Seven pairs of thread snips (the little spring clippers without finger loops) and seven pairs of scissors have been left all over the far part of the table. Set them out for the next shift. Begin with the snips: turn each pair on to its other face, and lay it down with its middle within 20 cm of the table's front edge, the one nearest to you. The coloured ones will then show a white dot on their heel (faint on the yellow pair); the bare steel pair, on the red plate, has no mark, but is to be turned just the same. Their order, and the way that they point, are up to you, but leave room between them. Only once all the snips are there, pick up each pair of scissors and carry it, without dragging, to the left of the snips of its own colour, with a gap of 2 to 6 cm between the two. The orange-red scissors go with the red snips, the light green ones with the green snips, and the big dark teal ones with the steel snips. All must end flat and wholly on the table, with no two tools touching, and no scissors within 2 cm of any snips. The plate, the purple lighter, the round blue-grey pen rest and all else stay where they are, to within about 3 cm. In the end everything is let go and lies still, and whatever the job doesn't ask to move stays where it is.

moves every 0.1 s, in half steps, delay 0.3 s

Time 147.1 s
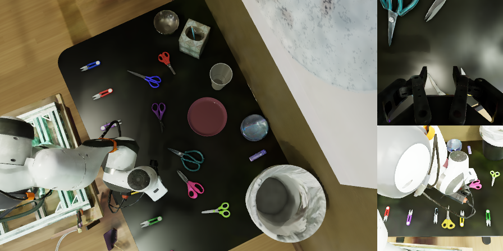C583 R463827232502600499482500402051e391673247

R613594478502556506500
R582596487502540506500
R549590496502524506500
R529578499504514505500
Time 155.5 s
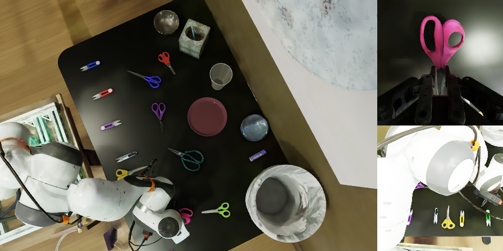C583 R477840189497600498485498401020e409691232

R450514409504432492490
R472524442502450493490
R490532465502464493490
R507532485500476494490
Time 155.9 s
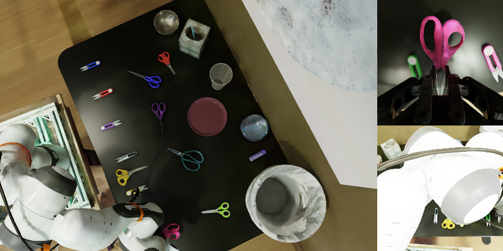C583 R464840167497600499526500403020e403691218

R517526494500484494490
R520520495500490494490
R519514494500492494490
R516510492500492494490
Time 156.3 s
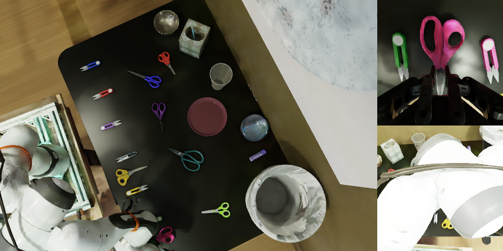C583 R459845162497600500540501408020e402693212

R516510490500492494490
R514506491500494494490
R514504491500494494490
R514500491500494494490
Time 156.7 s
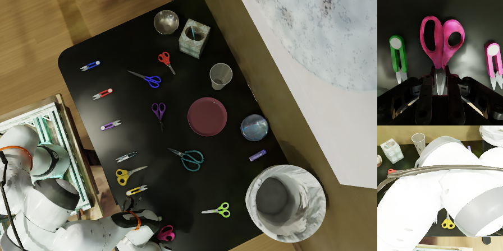C583 R459848162497600500541501409020e403695211

R514498491500494494490
R514498491500494494490
R512498492500494494490
R510498492500494494490
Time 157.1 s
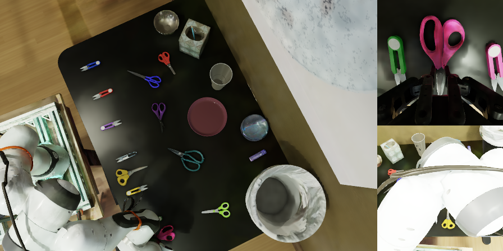C583 R459849162497600500541501409020e403696210

R507498496
R504498499
hold
hold
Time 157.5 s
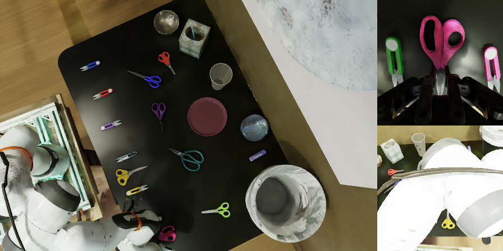C583 R461849161499600500544500410020e403696210

hold
hold
hold
hold
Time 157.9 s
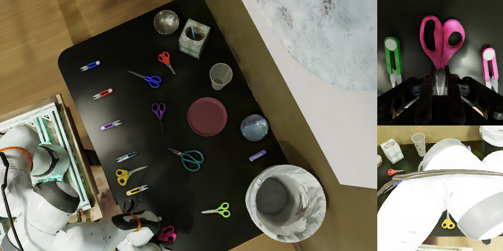C583 R461849161500600500545500410020e403696209

R498498501500502500516
R498498501500502500516
R498498501500502500516
R498498501500502500508
R498492501
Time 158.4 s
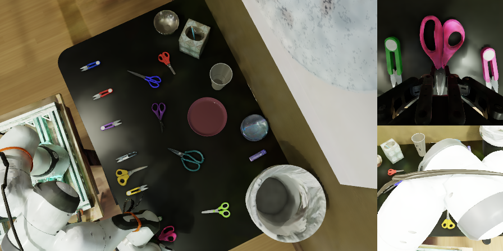C583 R461849161500600500544500410024e403696209

R498486501
R498466501
R498446501
R504426505
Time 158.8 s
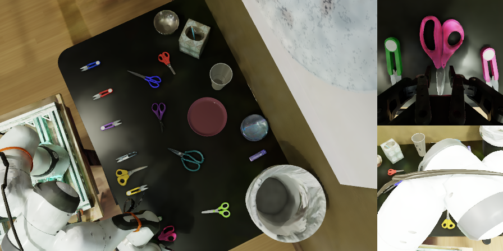C583 R461849161500600500544500410036e403696209

R505414513
R524416532504506505500
R544424548504510505500
R582446567503516508519
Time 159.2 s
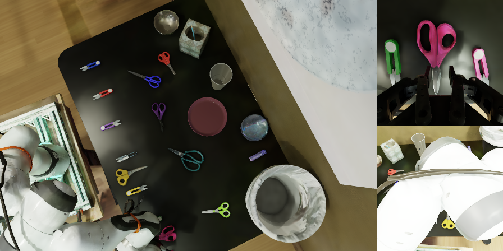C583 R464844160502600499544498410036e402694210

R613466578503520508519
R638484582503524508516
R652498579500526506506
R658510573500526506500
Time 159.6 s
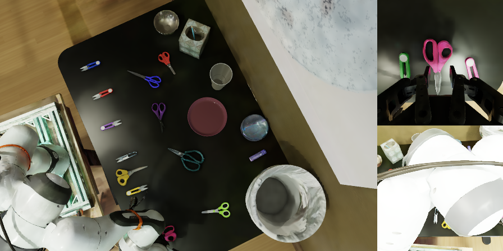C583 R473834165503600500541498409044e401690215

R660518566499528509500
R658528560499528509500
R656536555499528509500
R636550545498524507500
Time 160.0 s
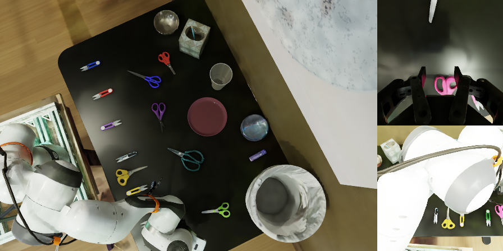C583 R496830180503600501532499405055e409695222

R617560534498522507500
R582566517498516507500
R554566503496514508500
R529556492496510506500
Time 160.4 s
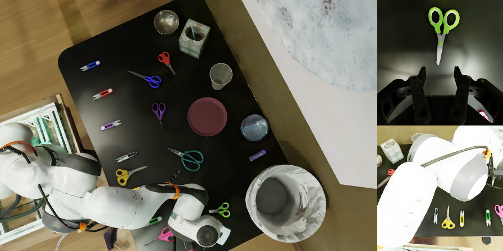C583 R518833191503600501523501403055e419708227

R515544489496510506500
R507534489498508505500
R503526490498508505500
R500524494498506507500
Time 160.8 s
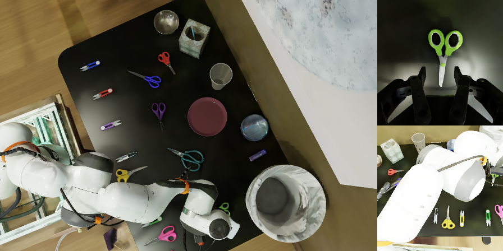C583 R526842194502600501519501402055e424721227

R498526494498506507500
R498528494498506507500
R496528495498506507500
R496522493498506505500
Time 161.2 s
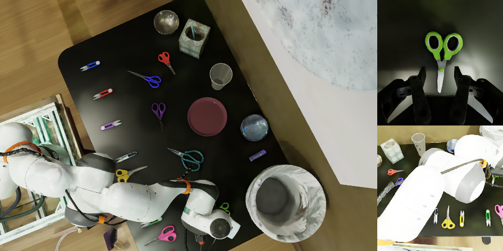C583 R527846193503600501519501402055e425725227

R496518493498506505500
R496510493498508505500
R497506492498508505500
R497506492498506505500
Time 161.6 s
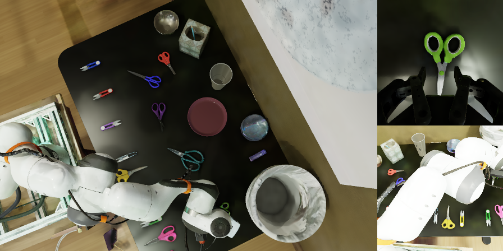C583 R527849193502600501519501402055e425727227

R497506492498506505500
R496506495498506505500
R497504497498504505500
hold
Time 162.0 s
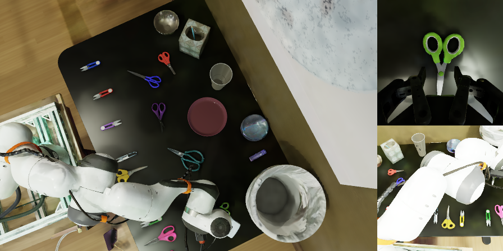C583 R527849193502600501518501402055e425728227

hold
hold
hold
hold
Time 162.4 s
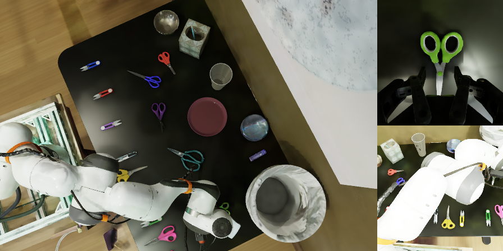C583 R527850193500600501516501401055e426730227

R497500497
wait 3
R497502499500500500460
R498502501500500500460
R498502501500500500460
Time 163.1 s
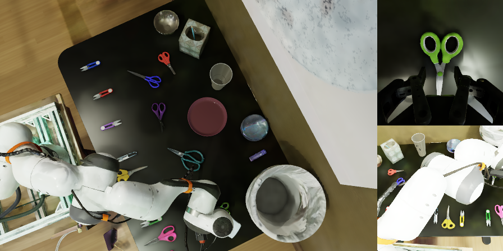C583 R527850193500600500516500401055e426730227

R498502501500500500460
R498502501500500500469
R499500503500500500479
R499500503500500500482
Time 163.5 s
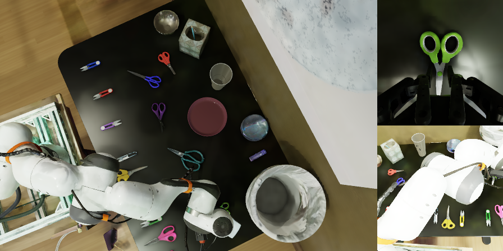C583 R527850192499600500516500401027e426730227

R499500503500500500482
R499494503500500500482
R499488503
R499466503
R499446503
R491428503
R479416505502498499490
R442426509503496501490
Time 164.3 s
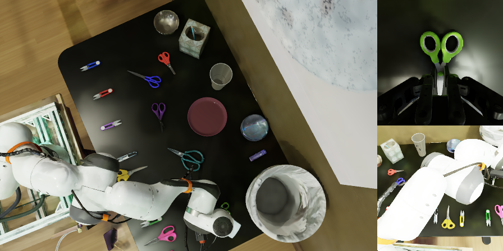C583 R527850192500600499516499401019e426729227

R410438514503492501490
R367456518501486502490
R334470521502482499490
R305476524502478499490
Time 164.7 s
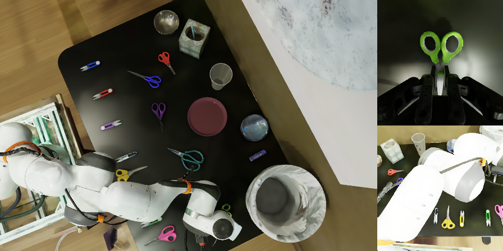C583 R526841192500600499515499401019e424722228

R289474526502476499490
R281470528501476497490
R283466532501476496490
R285468533502474495490
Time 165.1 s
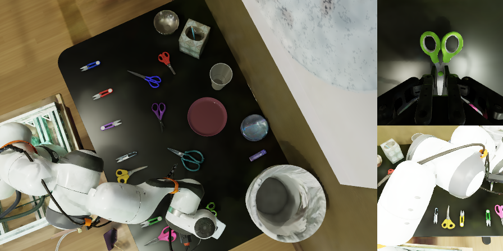C583 R507841193498600499521500402019e418706229

R290470534502474495490
R309480529502476493490
R328492523500478494490
R369502517500482494490
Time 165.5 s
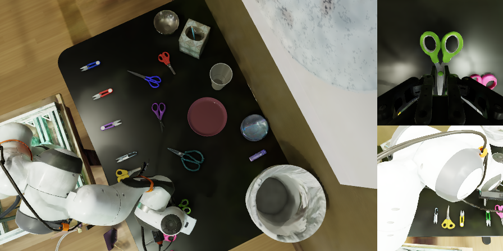C583 R477841196497600499530500405019e408691229

R405510513500486494490
R448510507499488492490
R475508502499490492490
R494506496499492492490
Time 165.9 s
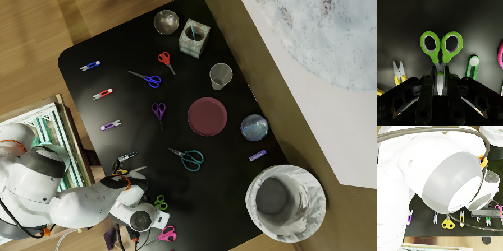C583 R453844199496600500537502407019e400683227

R502508493498494494490
R503510490498494494490
R505512490498494494490
R507512489498494494490
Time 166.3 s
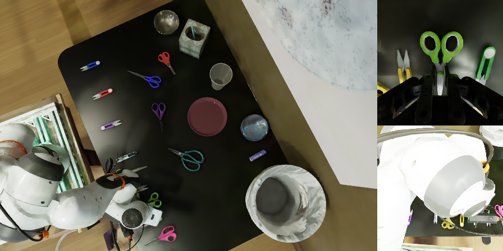C583 R447846201497600501539502408019e400683226

R509510489498496494490
R509506489498496494490
R511502488498496494490
R513500487497496492490
